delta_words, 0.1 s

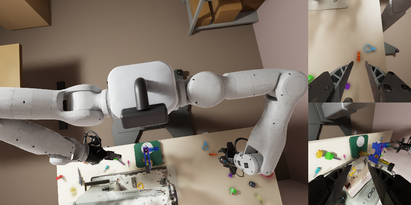R -184 899 -126, 69 70 -20, 72 -68 10, 49. L 345 968 -132, -22 98 -2, -5 1 100, 37. Camera 1047, 0 99 16, 100 0 0

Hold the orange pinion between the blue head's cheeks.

R left 20 down 30 away 1 tipnear 13 ccw 9 tipleft 9 open 1 L right 0 open 1
